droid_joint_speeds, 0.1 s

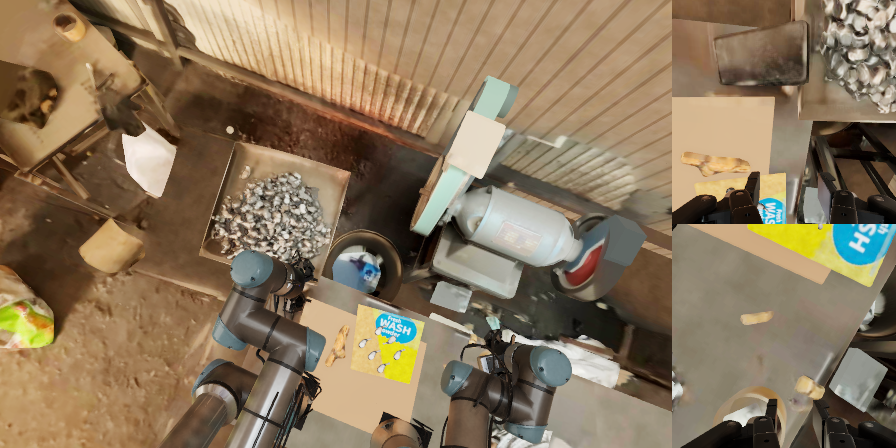R joints -90 -81 -132 -60 91 -302, 347 -309 100, -4 3 -100, 85 53 -2, 33. L joints 89 -114 130 -109 -110 83, 316 218 192, 4 -35 -94, 99 11 0, 52. Camera 301 143 1234, 20 7 -98, 38 -92 1

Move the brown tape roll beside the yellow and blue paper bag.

[-0.06, -0.19, -0.06, 0.26, -0.01, -0.08, 0.63, 0.00, 0.00, 0.00, 0.00, 0.00, 0.00, 0.41]
